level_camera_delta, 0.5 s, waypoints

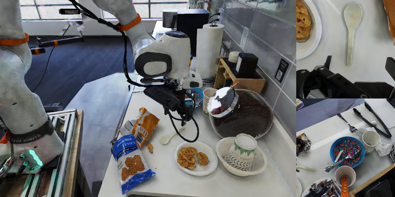R 90 484 563, 3 100 4, -64 -1 77, 88. Camera 557, -2 56 83, 100 4 0

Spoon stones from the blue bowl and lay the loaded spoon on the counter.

R497505492495502505500
